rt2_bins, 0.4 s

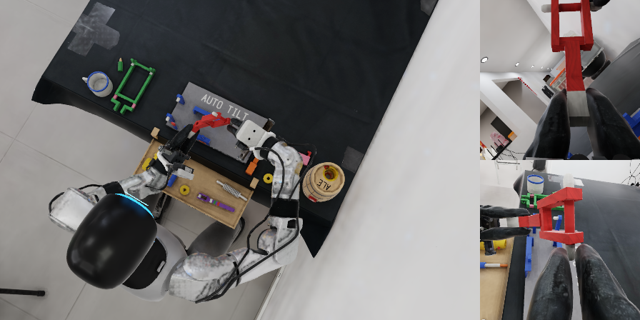R 338 -27 179, 14 91 -38, 98 -7 18, 7. L 288 60 129, 91 -19 36, 14 -68 -72, 14. Camera 101 -177 1220, 16 9 -98, 49 -87 0

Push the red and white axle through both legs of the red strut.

0 129 123 124 127 127 126 182 128 129 129 128 128 128 255
